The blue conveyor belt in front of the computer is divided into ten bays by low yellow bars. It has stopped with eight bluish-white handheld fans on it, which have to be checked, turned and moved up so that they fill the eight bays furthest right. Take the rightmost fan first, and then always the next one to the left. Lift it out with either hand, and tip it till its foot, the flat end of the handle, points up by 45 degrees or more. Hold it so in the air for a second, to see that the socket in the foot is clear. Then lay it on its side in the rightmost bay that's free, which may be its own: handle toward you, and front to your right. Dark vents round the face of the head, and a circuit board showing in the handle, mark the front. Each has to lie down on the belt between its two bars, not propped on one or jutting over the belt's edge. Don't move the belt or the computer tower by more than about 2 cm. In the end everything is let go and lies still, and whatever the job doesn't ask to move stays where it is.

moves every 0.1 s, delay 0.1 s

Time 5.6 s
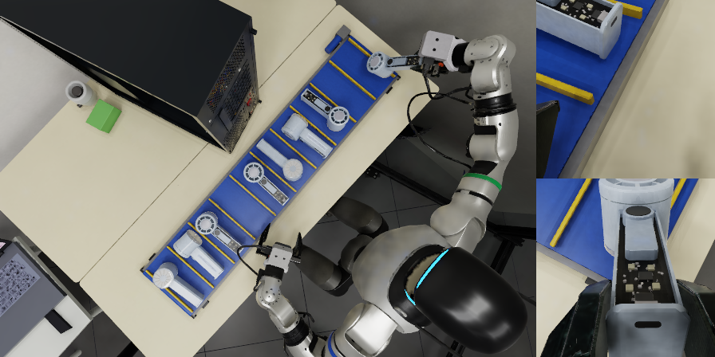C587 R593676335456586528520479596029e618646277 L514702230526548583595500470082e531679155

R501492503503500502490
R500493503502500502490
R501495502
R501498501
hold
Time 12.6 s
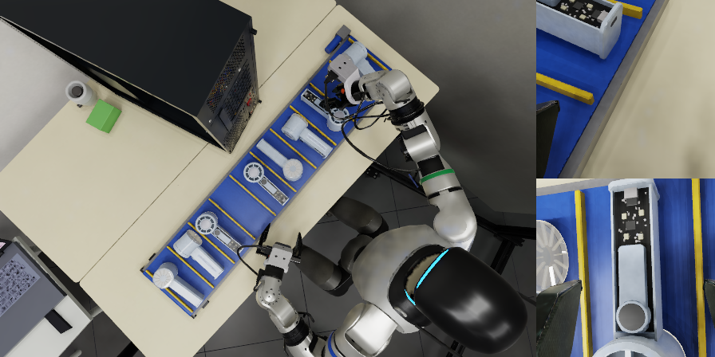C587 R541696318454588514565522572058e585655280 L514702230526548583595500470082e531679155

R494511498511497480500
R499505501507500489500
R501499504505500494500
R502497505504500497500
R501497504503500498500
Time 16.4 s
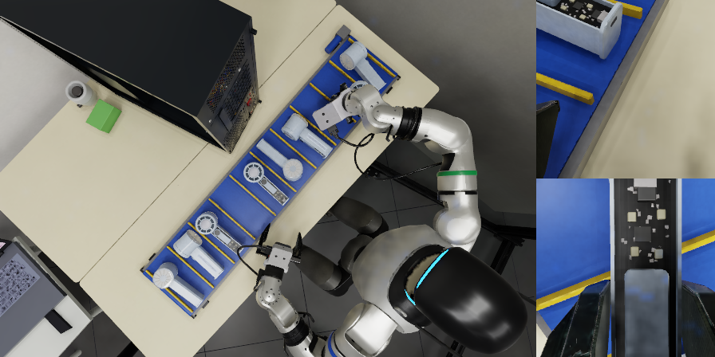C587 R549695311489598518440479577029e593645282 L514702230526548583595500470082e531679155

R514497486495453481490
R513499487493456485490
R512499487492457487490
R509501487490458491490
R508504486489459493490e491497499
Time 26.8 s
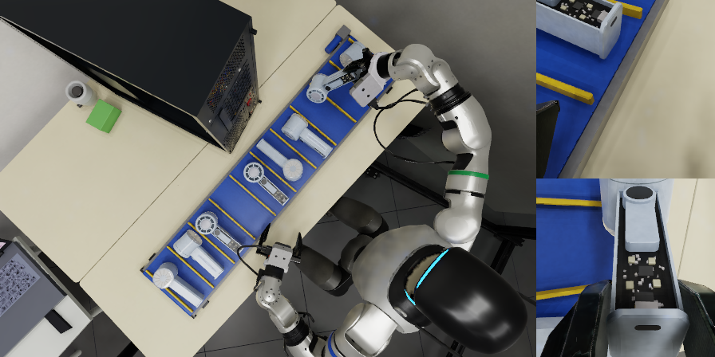C587 R553679326454587519428451549029e602643282 L514702230526548583595500470082e531679155

R497490503501501504490
R496489503501501504490
R497490503501500504490
R497493501501500503490
R497497500
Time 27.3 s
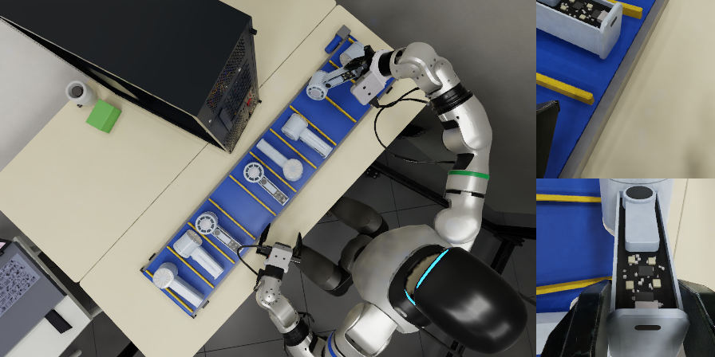C587 R552677327452585521429449549029e602643282 L514702230526548583595500470082e531679155

R498498500
hold
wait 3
R503500502496504502490
R506501505492508503490
R512504508484517507490
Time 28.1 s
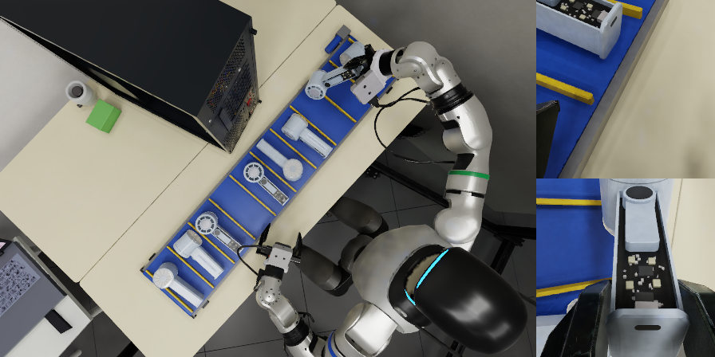C587 R552676328450585520432448551029e602643282 L514702230526548583595500470082e531679155

R516507510478523510490
R519511509472528514490
R521515507469531516490
R522517505468531519490
R520517502468530520490
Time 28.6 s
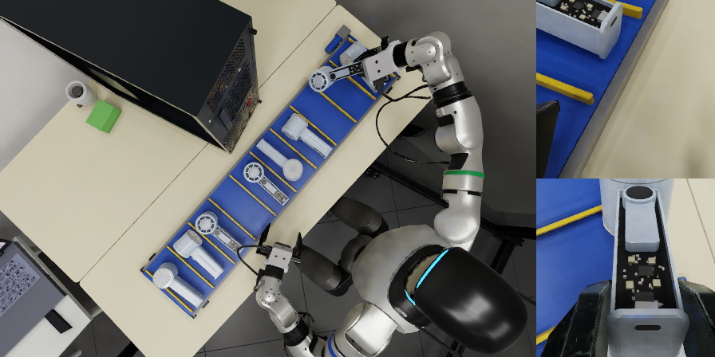C587 R559679332440580511467463587029e600646282 L514702230526548583595500470082e531679155

R517517500468529522490
R515518498467527523490
R511519495467526524490
R511518495467526524490
R511518493466525524490
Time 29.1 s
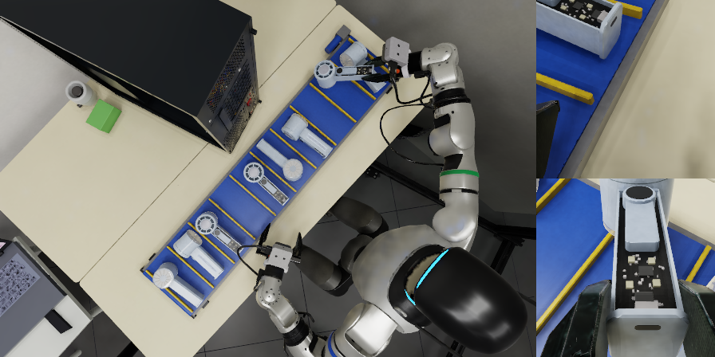C587 R565686332420559508515508599029e600652282 L514702230526548583595500470082e531679155

R508517492466523525490
R506516490466522525490
R504515490466521525490
R501513489465521525490
R502512489464520524490
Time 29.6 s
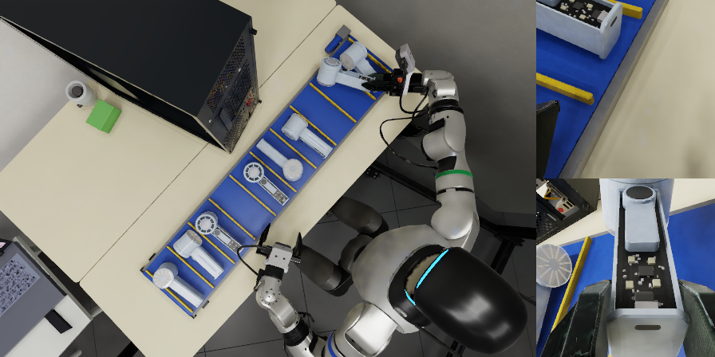C587 R567694329406531518534563570029e600659281 L514702230526548583595500470082e531679155

R501511489463519523490
R500508489464518524490
R499509489465516521490
R500508491467515519490
R499506494476511514490
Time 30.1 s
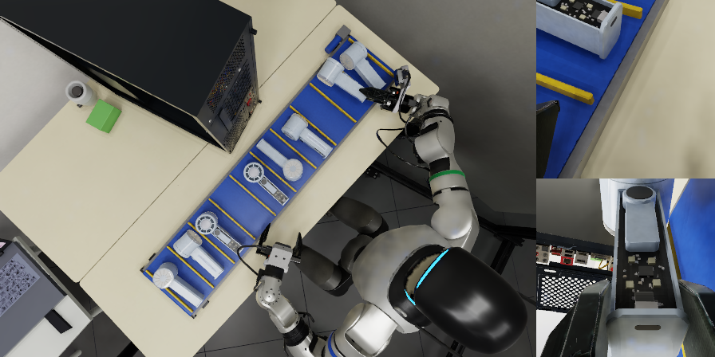C587 R566698325407511535518597516029e597662280 L514702230526548583595500470082e531679155

R499506496483507510490
R500504497492503505490
R502502498497500502490
R502502498
R503501498
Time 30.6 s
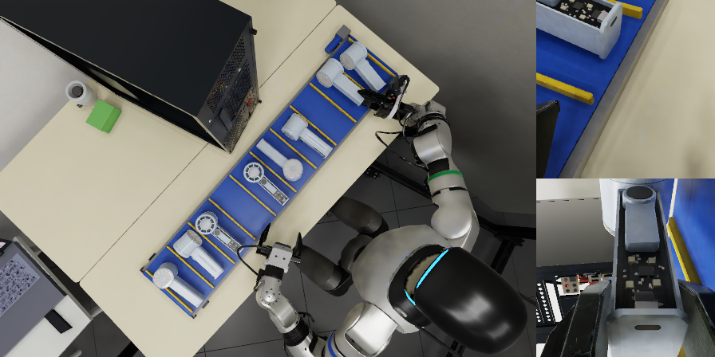C587 R565700324410507543506600495029e597663280 L514702230526548583595500470082e531679155

R503501499
R503501499
R503501499
R502500499
hold
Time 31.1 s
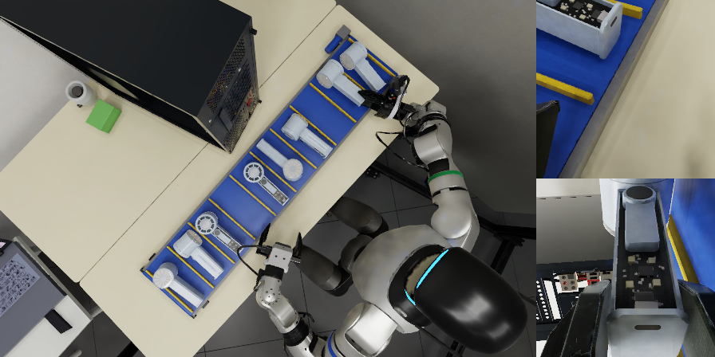C587 R566700324409508542506600495029e597663279 L514702230526548583595500470082e531679155

hold
hold
hold
R500504499
R501508498
R500511499
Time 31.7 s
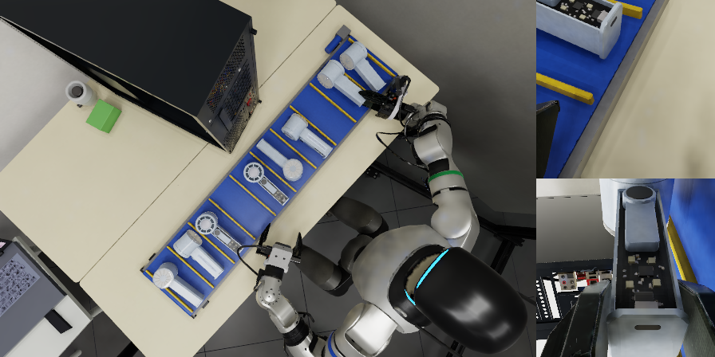C587 R566701323409508542507600495029e598664279 L514702230526548583595500470082e531679155

R498511500
R497506501500501501516
R497505500499501500516e501504498
R503504495499498499511
R508504490499496499500
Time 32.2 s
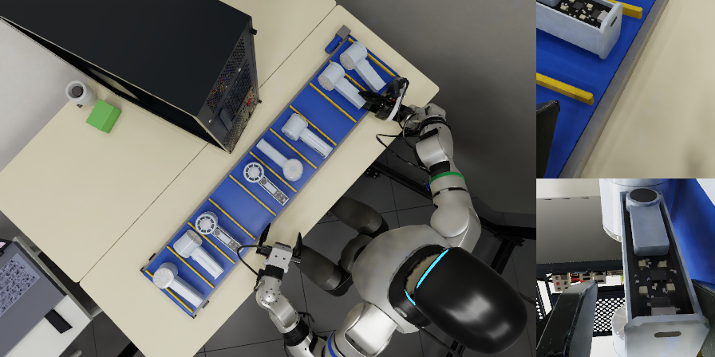C587 R567703324410507542506600496043e601667278 L514702230526548583595500470082e531679155

R516504482499492499500
R523505478498489498500
R521505479498490498500
R513501483499491499500
R506499487501492499523
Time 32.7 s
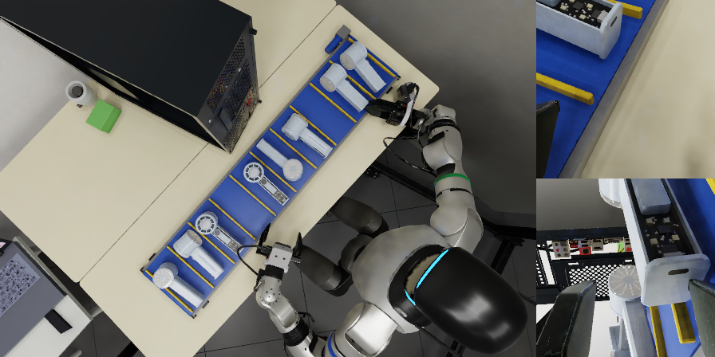C587 R574703317405507531506600497044e606669276 L514702230526548583595500470082e531679155

R504500488503492498523e505501499
R499498483513486498512
R495496479521480498500
R488492473532478500500
R480487472539479504500e534511478
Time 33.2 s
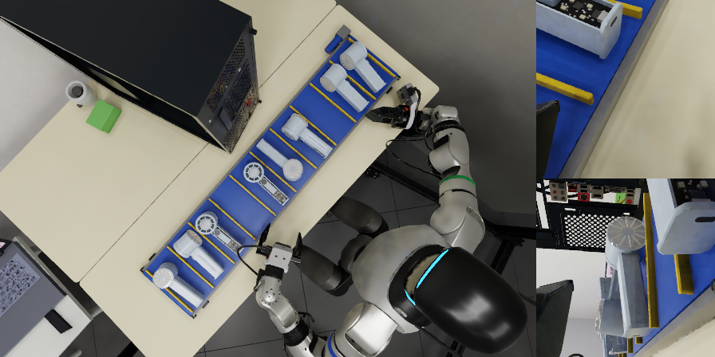C587 R574703309401506511508599515066e612671273 L514702230526548583595500470082e531679155

R474483473544487507500
R472483477547495508500
R472484477547507507500
R471482481548515506500
R473483483546524501500
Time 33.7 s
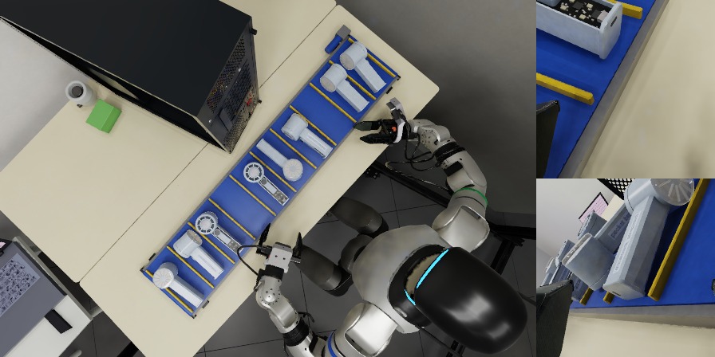C587 R564701295400500499499572569066e625678258 L514702230526548583595500470082e531679155

R474484486545530497500
R477486487541533493500
R478489487537533490500
R482492488530530489500
R484495488525528488500
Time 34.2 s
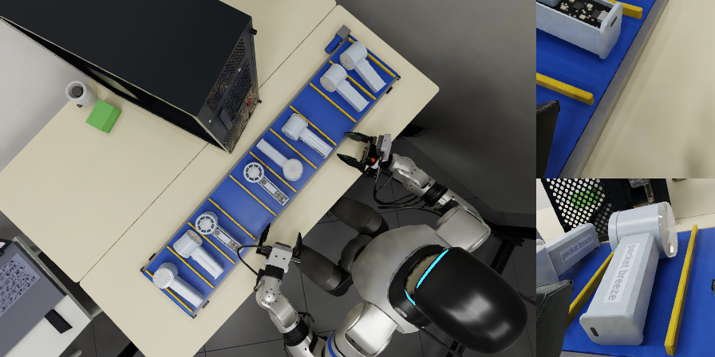C587 R552698287408499540539523589066e626686238 L514702230526548583595500470082e531679155

R487499489517520490500
R488500490512513493500
R494501495506507496500
R499500498503504498500
R503501500500503499500
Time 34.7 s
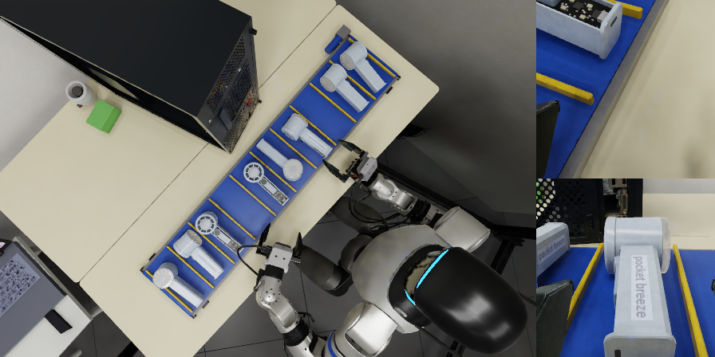C587 R545698283419498558558500581066e620690230 L514702230526548583595500470082e531679155

R503500500
R503500500
R503499500
R502499500
hold
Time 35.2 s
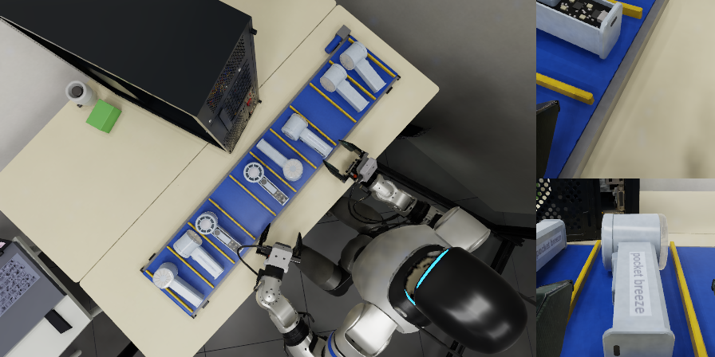C587 R546698283420498559559499580066e620690230 L514702230526548583595500470082e531679155

hold
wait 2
R498505502499500499500
R494509504498500498500
R489518508496500496500
R486524511495500494500
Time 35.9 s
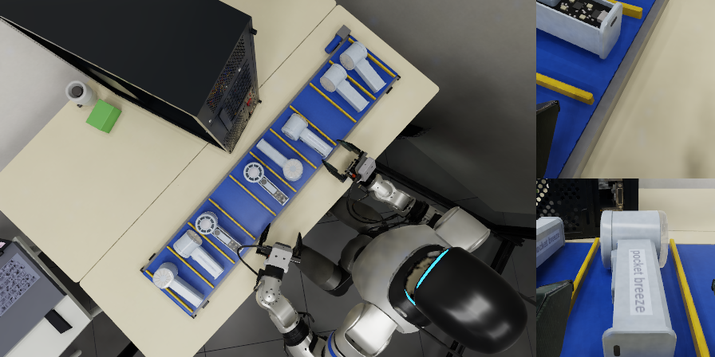C587 R545700283420500560560500580066e618691230 L514702230526548583595500470082e531679155

R488523511496500496488
R491520510497501498488
R496512506498501500460
R498505503499500500461
R500502501499500500475
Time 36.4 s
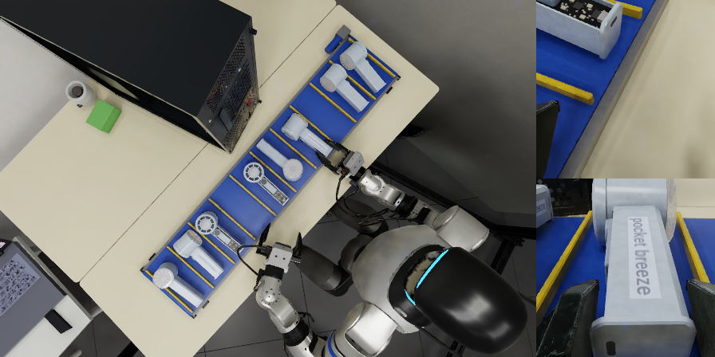C587 R540707287420506560560499580039e613693233 L514702230526548583595500470082e531679155

R500501501500500500481
R500501501500500500481
R500501501500500500481
R500494503496500502490
R501487505493500504490
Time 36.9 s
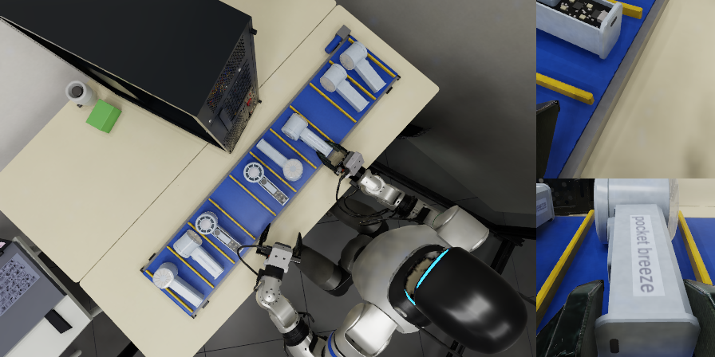C587 R540707287420506560560500580037e613693234 L514702230526548583595500470082e531679155

R502480510483501512490
R503475514474502519490
R504474518466502526490
R503474520463501530490
R508479525462502531490
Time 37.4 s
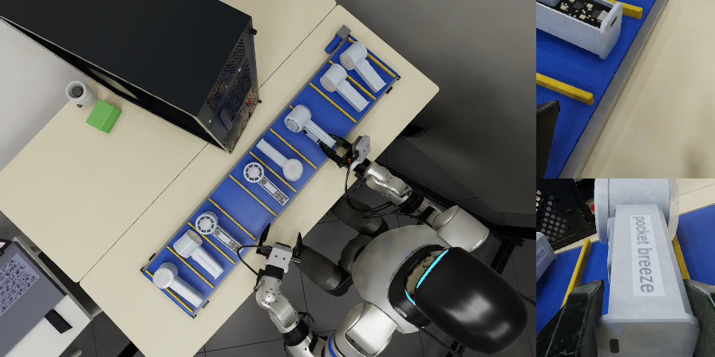C587 R542702292420510559558540571037e614693235 L514702230526548583595500470082e531679155

R513483528461502531490
R515489525461502531490
R517495522460502531490
R515498517462502529490
R512498515465502528490
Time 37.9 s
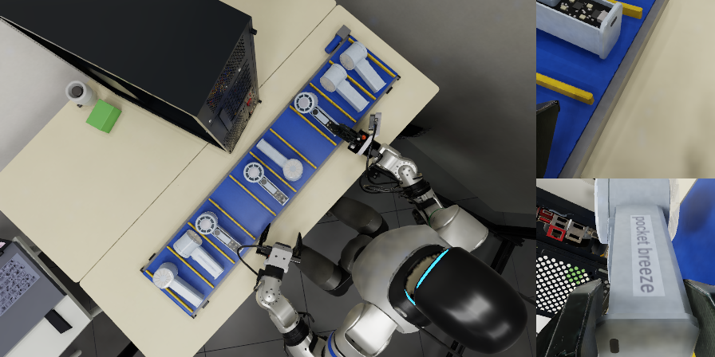C587 R548699303419511557531591527037e612693239 L514702230526548583595500470082e531679155

R508498511474502523490
R505499508481501517490
R503497505490501510490e491502501
R501495504497500506490e491502500
R500493503501500503490
